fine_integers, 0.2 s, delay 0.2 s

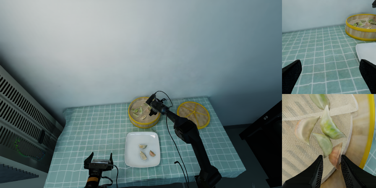R 507 -106 50, 39 -13 -91, 56 -75 34, 30. L 172 272 152, 94 -10 -34, -14 -99 -9, 99. Camera -87 51 953, 65 -4 -75, -10 -99 -3
50716,-10583,4953,26799,9520,4747,3036,17176,27170,15170,25535,-2553,18035,9940

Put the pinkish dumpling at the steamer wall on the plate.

50234,-10695,5711,26894,9505,4731,3056,17179,27165,15178,25529,-2548,18035,9940
